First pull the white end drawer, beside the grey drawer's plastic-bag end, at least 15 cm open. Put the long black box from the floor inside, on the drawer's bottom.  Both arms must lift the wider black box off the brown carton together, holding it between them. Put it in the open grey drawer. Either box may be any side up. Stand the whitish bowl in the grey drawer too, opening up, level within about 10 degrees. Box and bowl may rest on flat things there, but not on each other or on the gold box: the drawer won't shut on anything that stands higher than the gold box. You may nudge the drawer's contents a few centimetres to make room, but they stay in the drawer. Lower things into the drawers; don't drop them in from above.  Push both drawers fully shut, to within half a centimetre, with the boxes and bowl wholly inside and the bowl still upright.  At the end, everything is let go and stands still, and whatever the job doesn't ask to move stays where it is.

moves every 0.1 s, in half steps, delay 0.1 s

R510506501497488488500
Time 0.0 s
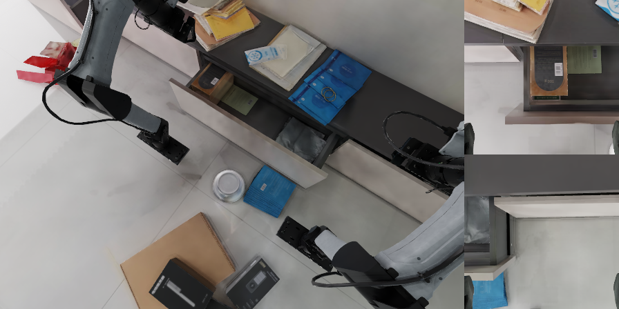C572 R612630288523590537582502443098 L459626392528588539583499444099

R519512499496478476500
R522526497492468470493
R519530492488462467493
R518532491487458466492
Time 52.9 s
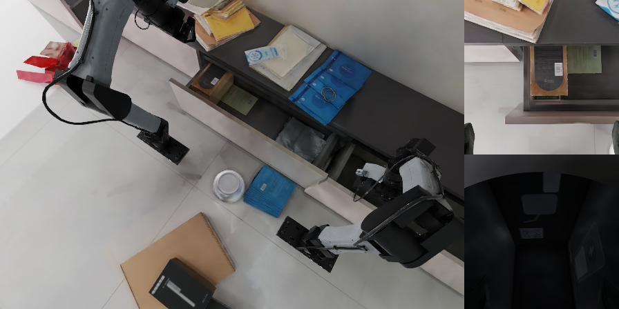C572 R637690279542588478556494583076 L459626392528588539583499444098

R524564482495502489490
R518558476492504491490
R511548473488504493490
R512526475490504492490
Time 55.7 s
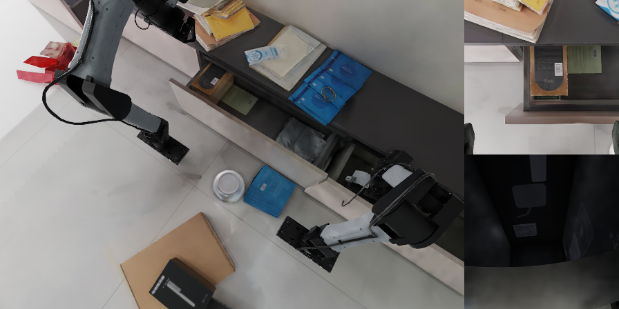C572 R640709278546586477556491582091 L459626392528588539583499444098

R501504487494502499500
R498504489
R497504492
R497504492
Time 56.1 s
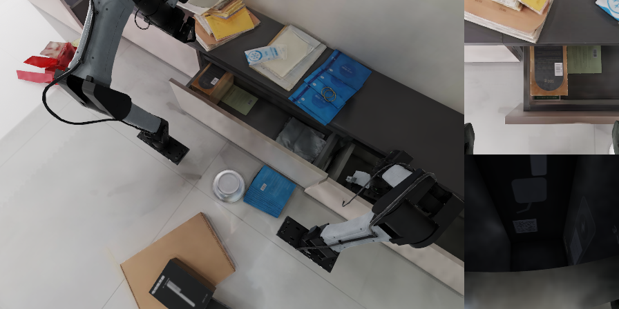C572 R640709278548585476556492582091 L459626392528588539583499444098

R497504492
R497504492
R497506492
R497504492
R497504492
R496504493
R496504493
R498474494496500501500 L499510477499504506500
R498444494493500500500 L496520455497508509500
R501436497 L492522448496506512500
R502420503 L495522438498510511500
R503410512506498494500 L499526433499512510500
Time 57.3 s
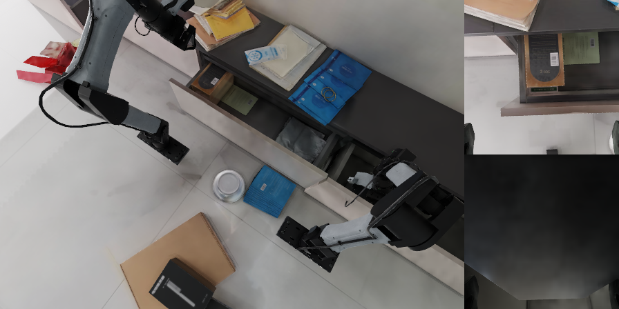C572 R639704275544584469557500582091 L460629386527589536580501440098

R509392518509498492500 L500528435497512509500
R516384528512498489500 L497524442498510508500
R516384530515498490500 L498524451497508507500
R516412530517498489500 L497520466499504506500
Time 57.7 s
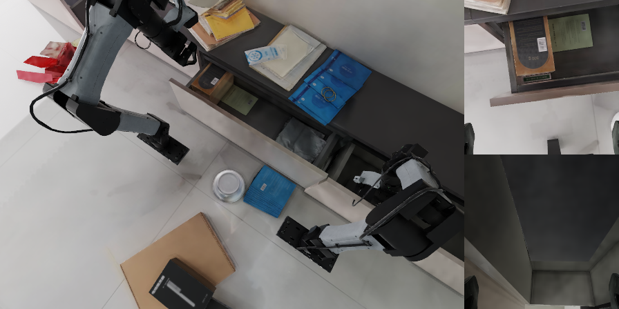C572 R637692273542584465557505582091 L461632376527590533574503433098

R503414534522500486500 L498522461499506506500
R483408533520500487500 L499526448497510507500
R486414533522502486500 L498522453499508506500
R471434536523502484500 L497520459499506506500
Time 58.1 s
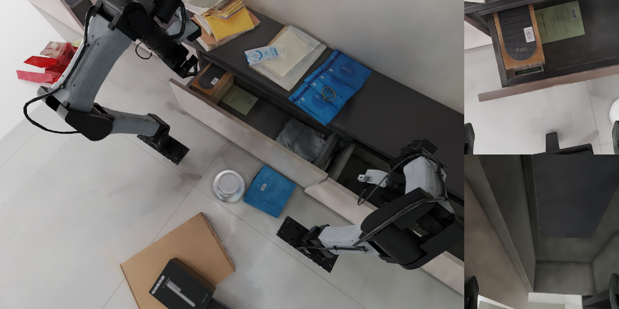C572 R635684272541584464557507582091 L462634370527591531570504428098

R448460523518502491500 L497524459499506506500
R425470521519500497500 L498526458498510504500
R417476520522500500500 L498524461498512504500
R415480523526502502500 L496522462498510504500
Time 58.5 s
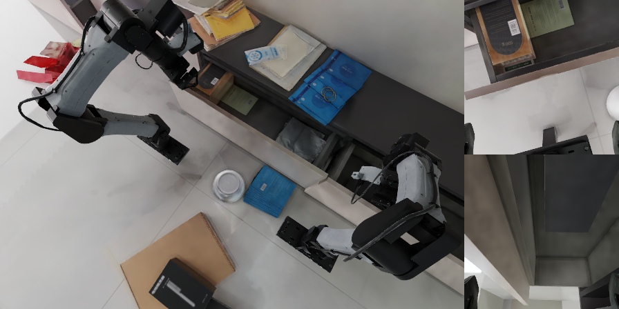C572 R626677273544583467555504583091 L463637361529591528563504423098

R411486528529504504500 L497526459496508505500
R410490527531504506500 L496528457496508505500
R409492525529506507500 L496528457498508504500
R406494522530506509500 L494526458498512504500
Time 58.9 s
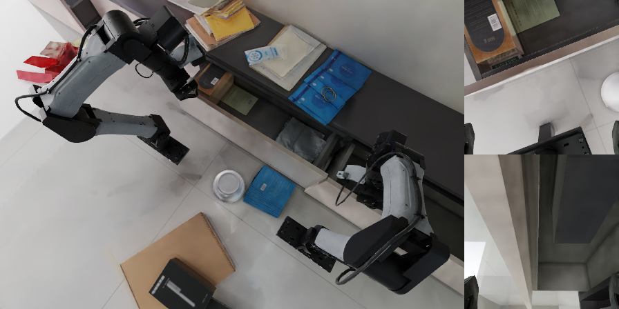C572 R613675275543585471553502585091 L464640354531592524556503417098

R402496522530508509500 L495526460499514506500
R407498519530508509500 L496524465499514506500
R408500518529510512500 L494526466497508507500
R409502515528510513500 L494526466496504505500
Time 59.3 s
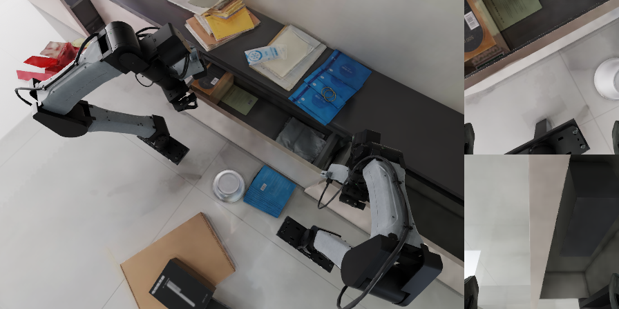C572 R599675276542588477551498586091 L465643347533593519546502411098

R402502512527510515500 L492528462496506505500
R397504508527510515500 L493526461496512505500
R396506507527512518500 L493526461499516506500
R396506500525514519500 L495526460499516506500
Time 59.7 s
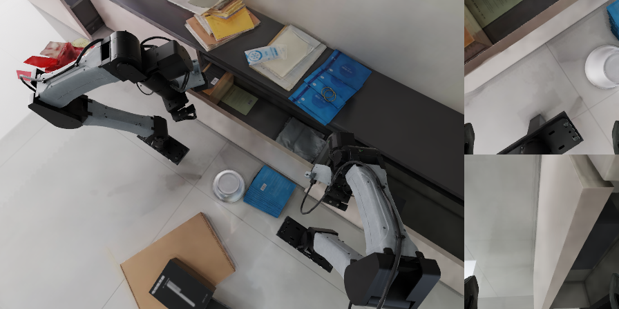C572 R586675276539590483550495587091 L465647340533593514537501407098

R396508495522514519500 L496526462497514507500
R396508492522514519500 L496524465498510504500
R396508488521514520500 L499526460496506505500
R397508482519516521500 L503528455494504506500
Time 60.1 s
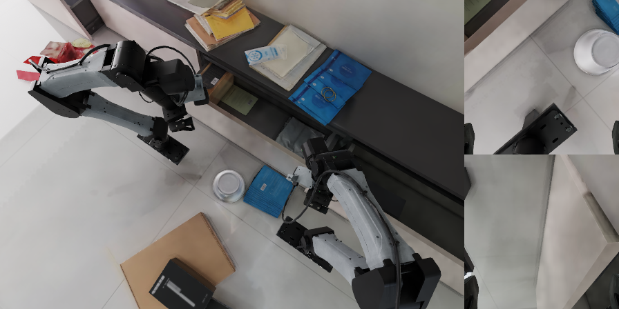C572 R571676275537592489548491587091 L465650332532595507525499403098

R400508476515516519505 L502526460498506508500
R405510472512516518505 L499526467501510509500
R408512467510516515500 L499526467502508511500
R409514465507516514500 L500524464500504507500
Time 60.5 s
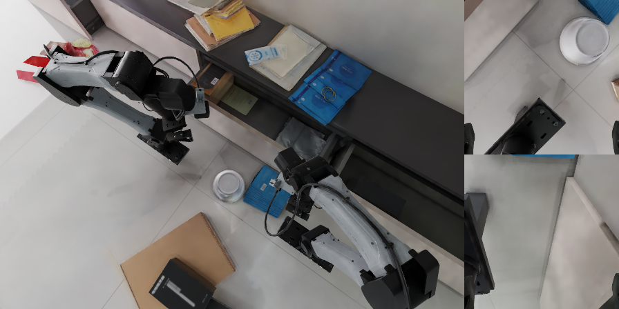C572 R558678272534594495547488587096 L465653324529596502516497401098

R405508465508516516500 L497522463500504507500
R401502467512516521500 L493522464500504507500
R401496475516516523500 L493522468502506506500
R401496470514516524500 L491522465502508506500
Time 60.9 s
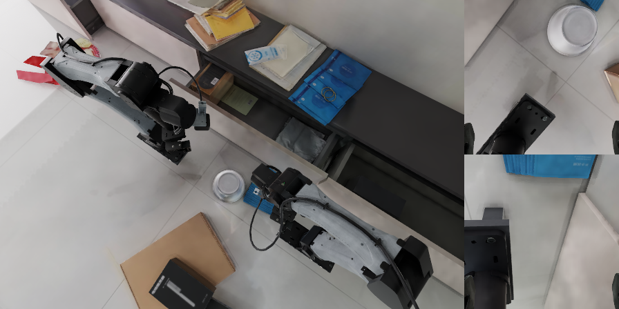C572 R546679266534594499546485588096 L464655317526597498509496400098

R397496465513514523500 L491522461503510508500
R398498455510514522500 L489520462506512508500
R399498450510514522500 L488520467506514508500
R400498444511514524500 L487514458503512505500
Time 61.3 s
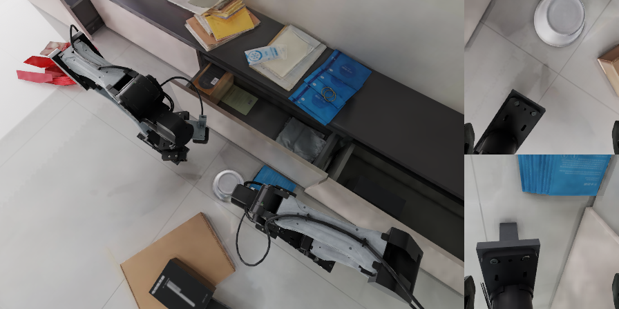C572 R536680262532595505545481587096 L463657310523597496501496400098

R401498441511512524500 L489510447501512504500
R406498442511512524500 L491504443498508504500
R408498441513510523500 L488502446498510504500
R405496441514508524500 L485498445498514504500
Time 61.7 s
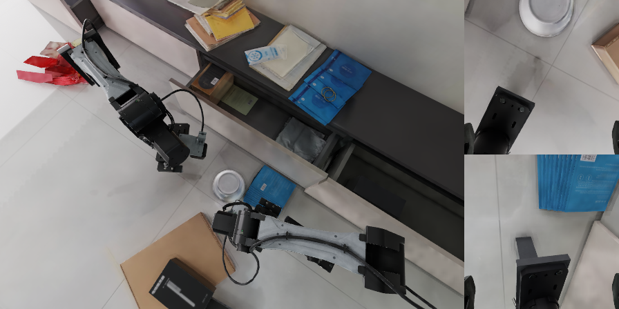C572 R523682253529595514543475586096 L460660301517598497489498401098

R405496441514508524500 L484498441496512505500
R410496440512508526500 L485500438495508503500
R413496438511508527500 L483502439496508505500
R413496435508508526500 L482500440498508504500
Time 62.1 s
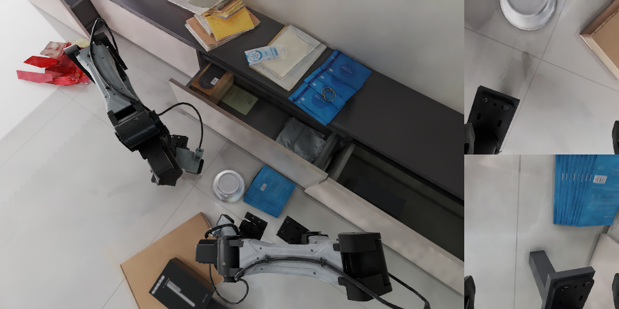C572 R512684244524594522542469585096 L457661293514599496480499402098

R413498435506506527500 L483500449499510503500
R413498435506506527500 L483502456499510503500
R417498433504506528500 L484502451499510503500
R416498431504506528500 L484502441497510502500
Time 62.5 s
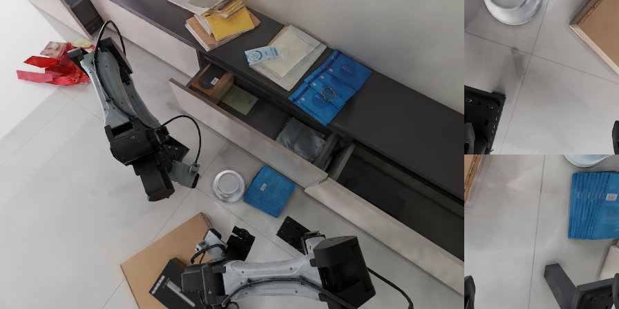C572 R502686235517594529542466584096 L454663286511599497473500404098

R416498431503504527500 L484504436497510502500
R414500430503504527500 L482504440498510501500
R414500430502504528500 L480506441498510501500
R415500427502504528500 L480506441498510501500
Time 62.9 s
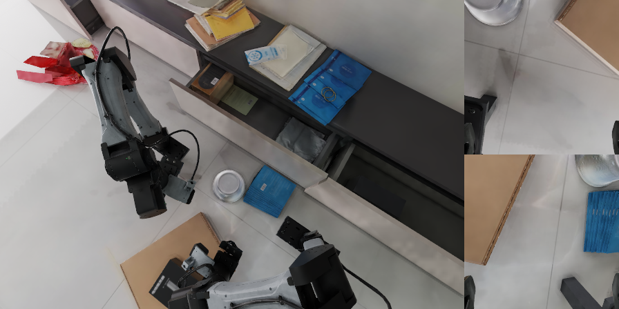C572 R491689227510593534543465583096 L451665277509600497466500406098

R413500428502504528500 L482506445498510501500
R412500426503504529500 L483506446498510501500
R416500429502504528500 L485504452497510499500
R416500429502502528500 L483506453500510500500
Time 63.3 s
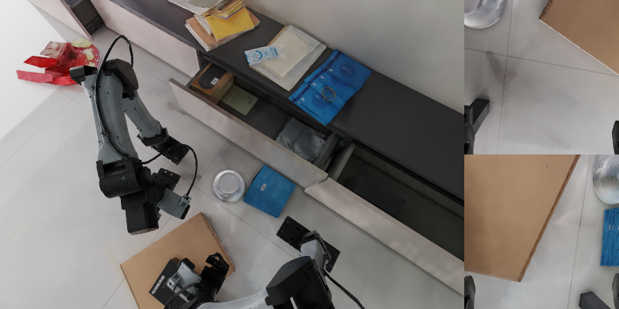C572 R480692218502592539545464582096 L448668269508600497460501408098

R416502429502502528500 L482506455500510500500
R415502427504502528500 L480510441497514499500
R418502427506502527500 L479510432494518499500
R441496443503502522500 L486506450496514501500
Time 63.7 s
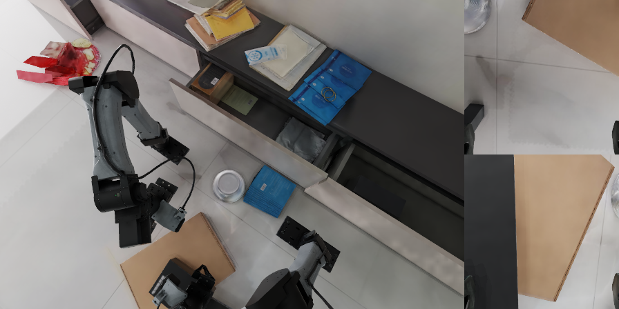C572 R468695209493590544547464581096 L445670262508600497454501411098

R447492449500502522500 L488504460497512499500
R449490452500502522500 L488502465496510501500
R446492447498502523500 L485502460496512501500
R457494450499502520500 L487504466497510499500
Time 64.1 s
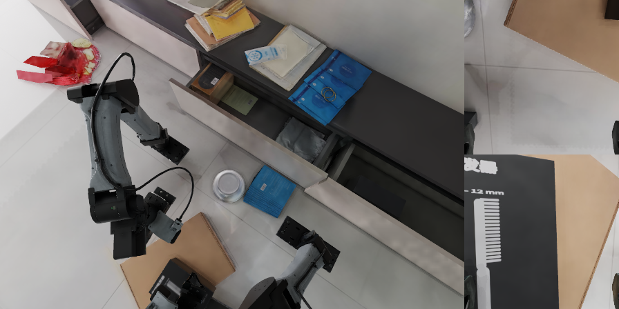C572 R462696204488587547548463580096 L443671257507600496450500413098

R462492453498502518500 L489502469497510499500
R466490460497502517500 L491500472497508499500
R471488464496502515500 L493498476497508499500
R478488467492502513500 L496498486499504498500
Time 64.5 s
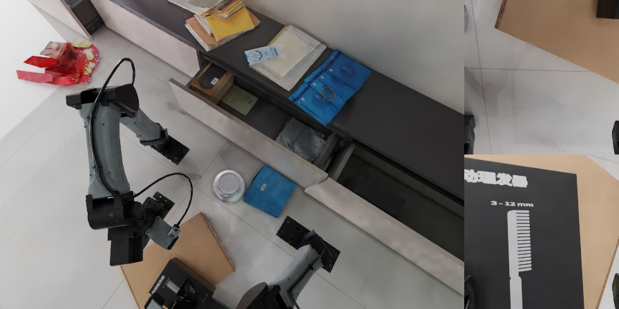C572 R457698200484585550549463579096 L442672253507600495447500415098

R482488469489502512500 L499498496
R483488468486500512500 L502498503501500497500
R483488468485500510500 L506498508502498496500
R487488470484500508500 L506498508
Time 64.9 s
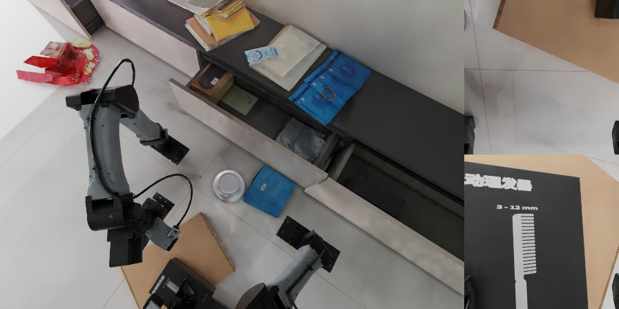C572 R456698199483585551549463579096 L442673253507600495446500416098

R487488470486500507500 L504498507
R490486471486500507500 L504498507
R488486472487500509500 L504498507
R488486472488500508500 L504498507
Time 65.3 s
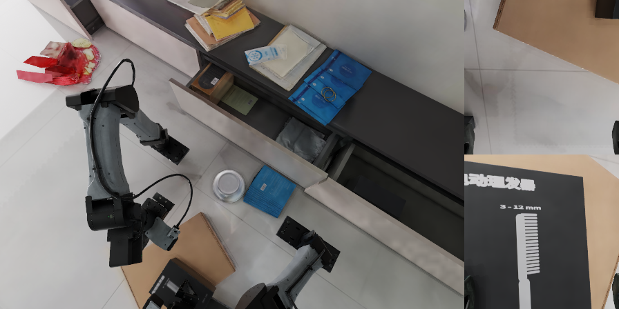C572 R456698199483585550550464579096 L442673253507600495446500416098

R489486473488500508500 L504498507
R489486473488500508500 L504498507
R489486473488500508500 L503498505
R489486473488500508500 L502498503
R489486473488500508500 L501498504
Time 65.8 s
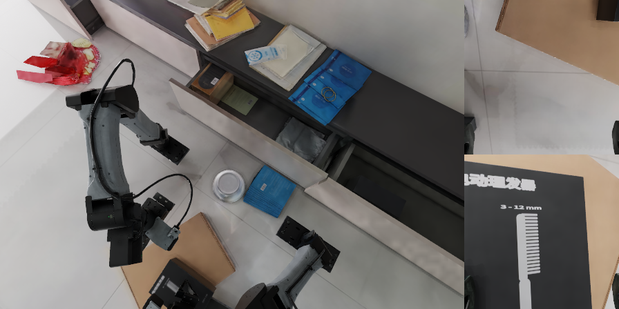C572 R456698199483585550550464579096 L442673253508600495447501415098

R489486476488500508500
R491486479490500507500
R496486486493500504500
R495486489493500504500
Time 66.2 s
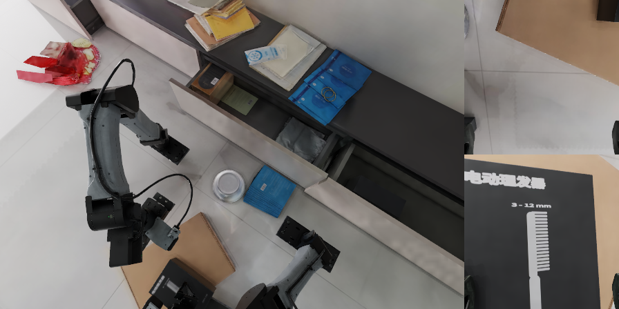C572 R455698197482586547550467580096 L443673253508600495447501415098

R493484490496500505500
R493484490496500505500
R494484492496500505500
R497488492
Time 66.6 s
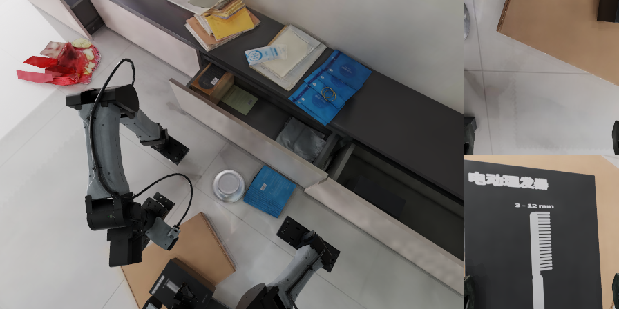C572 R454698196481587546550468580096 L443672253509600495447501415098

R498488494
R497488492
R498488494
R497488492
R498488494
R497488492
R498488494
R497488492
R497488492
R497494471495498503500 L498500497501500502500
R497500449493494500500 L498500494
R498534453494494502500 L497500492
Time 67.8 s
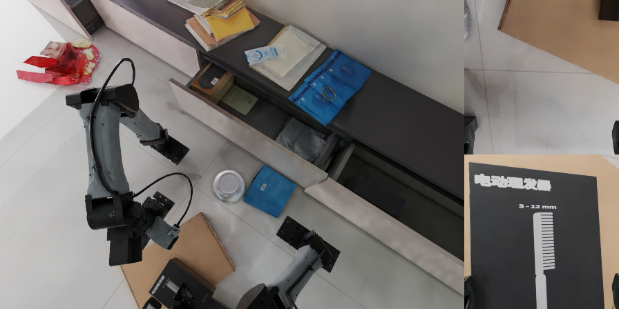C572 R454697194480587545550470581096 L443672254509600496447501415098

R503574472 L499500491
R508582494 L499500491
R517554518503502493500 L499500491
R513518527 L499500491
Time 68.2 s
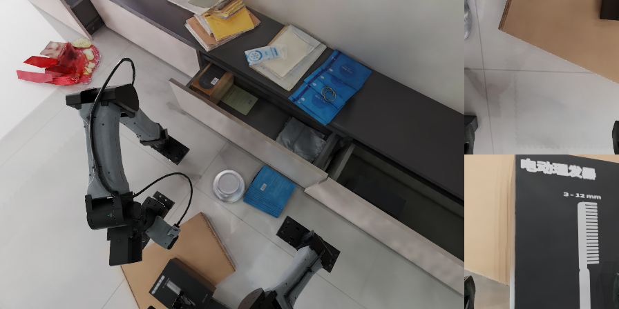C572 R452703189476588541548474584096 L443672254509600496447501415098

R520508537501502494500 L499500491
R524504547501502494500 L499500491
R537528555506504484500 L499500491
R547550555509506474500 L499500491
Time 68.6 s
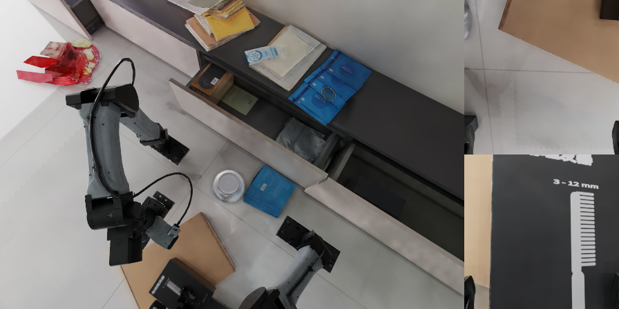C572 R455706192477587543547471583096 L443672254509600496447501415098

R545552542509504474500 L499500491
R534546530501506480495 L498500494
R530540523494506484495
R529534522488506489495
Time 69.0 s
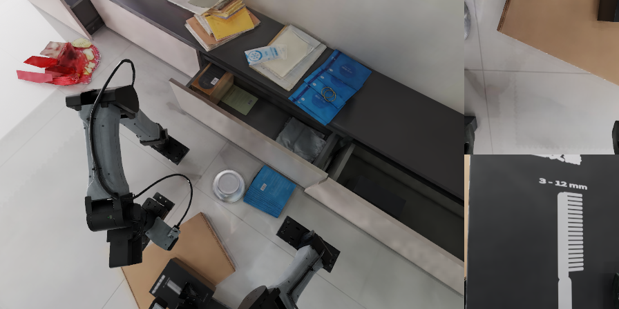C572 R456706194478587545547469583095 L443672253509600496447501415098

R531528525483506492492
R533526528477506494495
R536522532475506495492
R538520535471506496492
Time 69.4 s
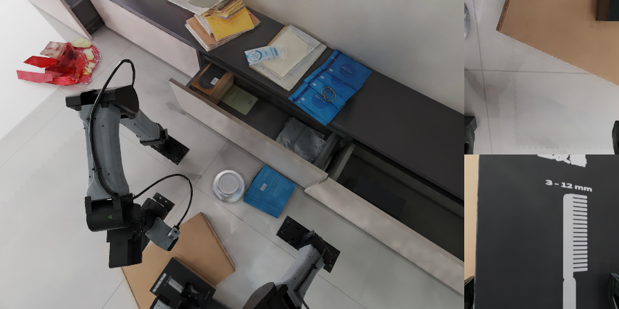C572 R456705195474588540548476585089 L443672253508600496447501415098

R539518537467504498492
R543514539464504500492
R545512542463502503494
R549512544463502503495
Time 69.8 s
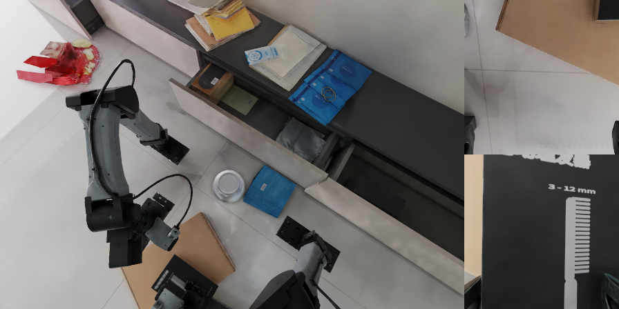C572 R458702198463591521550500587079 L442672253508600496447501415098

R553512547463502503500
R552512545462502504495
R551512543463500506500
R548512540464500507500
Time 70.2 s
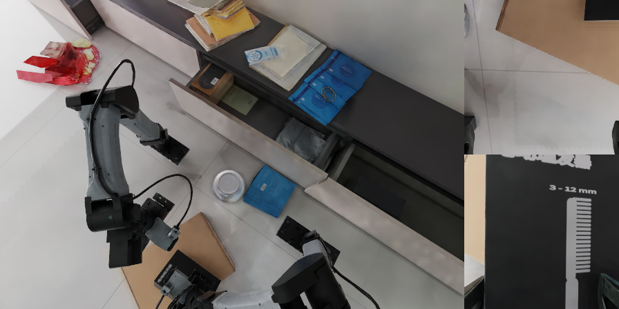C572 R461699202452588501549525583075 L442672253508600496447501415098

R544512538464498507500
R541510535465498509500
R537506530465498512500
R534504530463498513500
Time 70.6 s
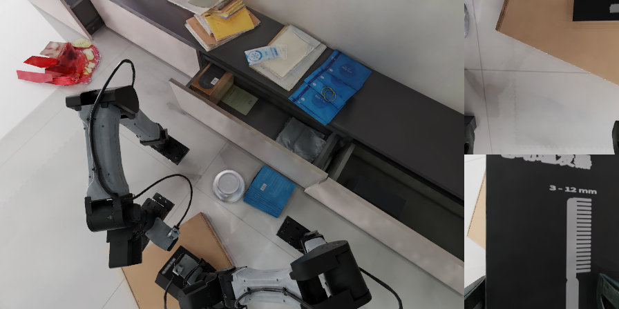C572 R463697208442580484545548576074 L442672253508600496447501415098

R533502528461500514500
R536502529463498513500
R539504529465498512500
R542508534474496508507
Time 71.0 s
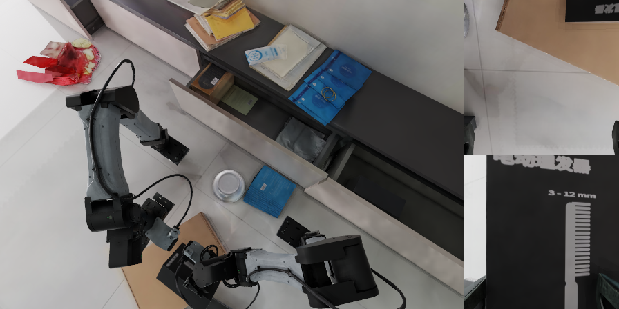C572 R465696212433569472539564566073 L442672253508600496447501415098

R546512537482494505507
R547512541488494503509
R548510543492492503506
R549504537496492498510
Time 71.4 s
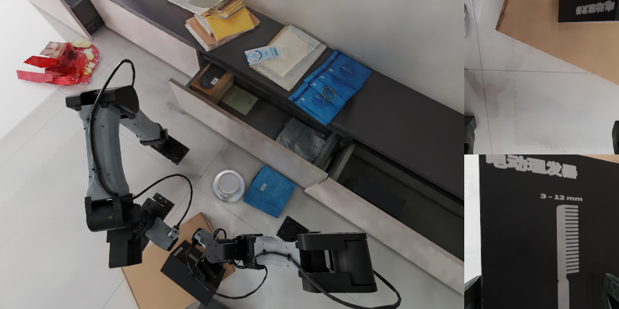C572 R470698221429562466537574557084 L442672253508600496447501415098

R546492529497492495507
R528460520509496499509
R509438518521502503507
R499430503537506504500
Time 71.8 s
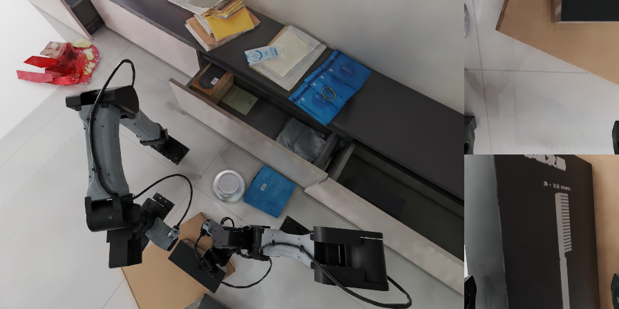C572 R478699226435568466543570556096 L442672253508600496447501415098

R491428494548508507500
R496436486553510503500 L503502493
R498442489554514502500 L507502488498502501500
R498458494555516499500 L518512469
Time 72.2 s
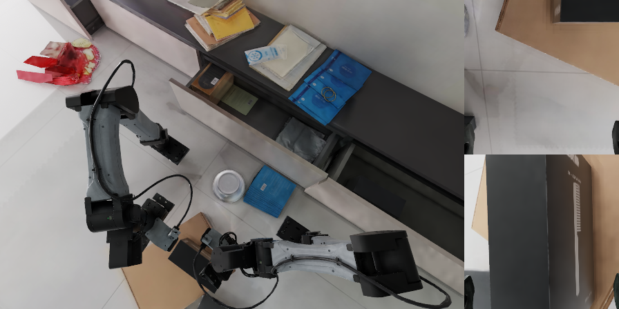C572 R480692223438575478545557569098 L442672253508600496447501415098

R499470496554516498500 L527522451496502501500
R499472496552516499500 L534530439
R500472493552516499500 L539534440498500501500
R501470490552516502500 L541532439
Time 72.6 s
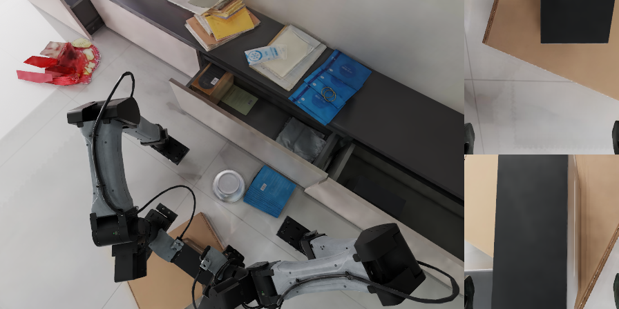C572 R483688217443582501547532582098 L444676246508600495446500416098

R498470489548516504500 L539530440
R493474497533516507500 L530520458
R492478498529514507500 L530516466
R496480498526512507500 L528514467
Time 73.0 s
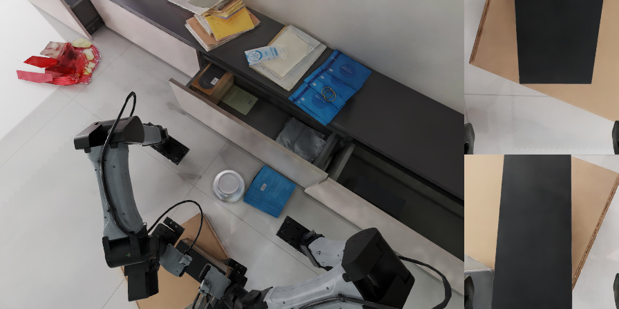C572 R485686213447581525550506586098 L449681236507600496447500415098

R498484489525510505500 L530516466500500500500
R497484492522510504500 L527518472
R493484497514508507500 L522512486
R489486498504506509500 L519508492
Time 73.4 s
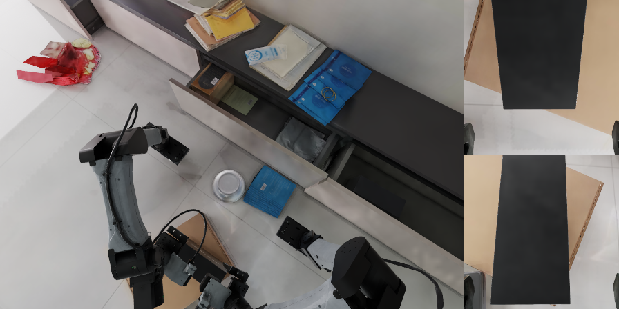C572 R486685211450579536551494586098 L451683230507600495447500415098

R488488496499502510500 L521506491
R487490492497500507500 L521510488
R488492489497500507500 L521514491504500502500
R489494488496498505500 L518512495
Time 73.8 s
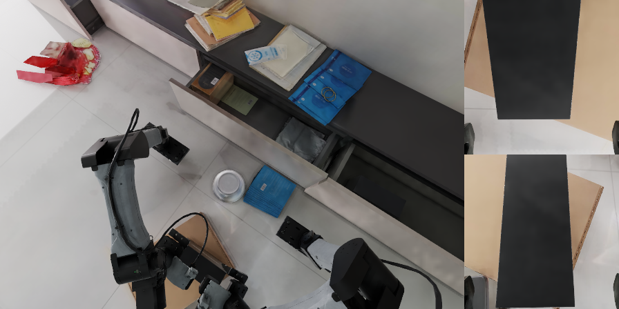C572 R485684211448577537552495585098 L453685228507600495447500415098

R493494493495498503500 L516506502502500499500
R498498497 L512500507
L511498509
L512498511
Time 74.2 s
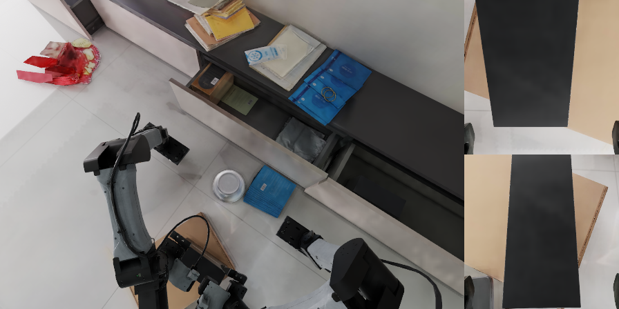C572 R484684210447577535552497585098 L453685227507600496447500415098

L511498509
L511498509
L511498509
L511498509
R502498503 L511498509
R502498503 L511498509
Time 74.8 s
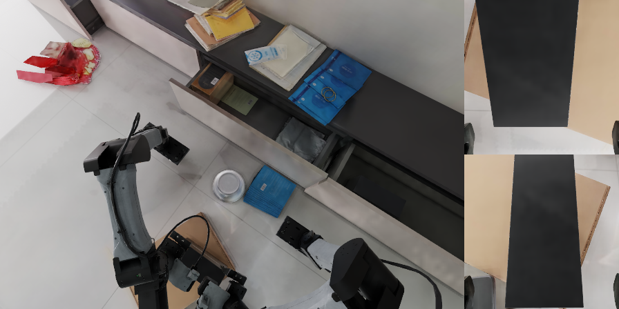C572 R484684210447577535552497586098 L453685227507600496447500415098

R504498502 L511498509
R504498502 L511498509
R504498502 L510498508
R502498503 L506498508
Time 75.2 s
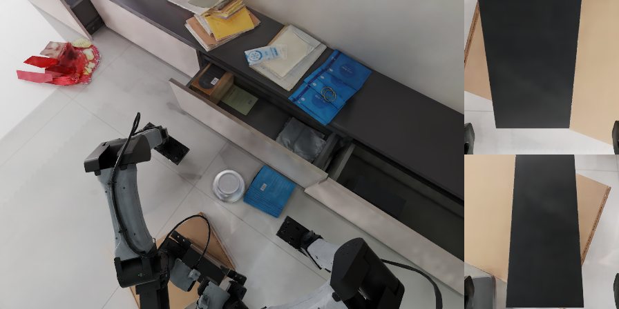C572 R484684209446577535551497586098 L454685227507600496447500415098

R502500503 L503498508
R502498503 L502498506
R504498502 L502498506
L502500506
L502498506
R502498503 L502498506
R502500503 L502500506
R504500502 L502498506
R504502502 L502498506
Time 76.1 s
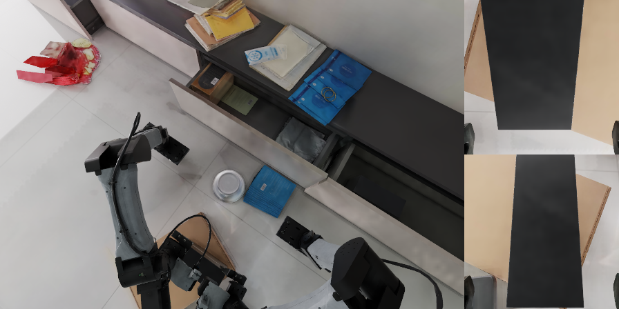C572 R484684209446577534551498586098 L454685227507600496447500415098

R504502502 L502498506
R507520503499502498500 L510504508499500496500
R509540503501504497500 L517510511498502494500
R511546502 L517516515498504494500
R510546501505504497500 L515514512497504495500
R507556500503504498500 L509530506498502497500
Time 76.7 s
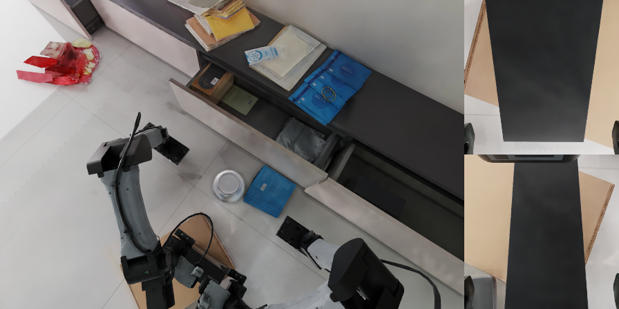C572 R484687209446577534552499586098 L456689229508600497446502416098

R506564498 L507550503499502498500
R508562504503504498500 L503554505
R510570508 L501566509
R511576509 L501580512507500500500
